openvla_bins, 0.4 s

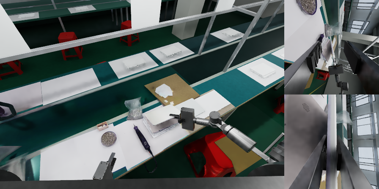R 225 165 1039, -83 -9 56, -19 -89 -42, 10. L -162 359 768, 18 -48 86, -3 -88 -48, 39. Base. Camera 1017, 2 -66 -75

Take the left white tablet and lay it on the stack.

126 131 133 123 130 126 55 128 128 128 128 128 128 101 128 128 128
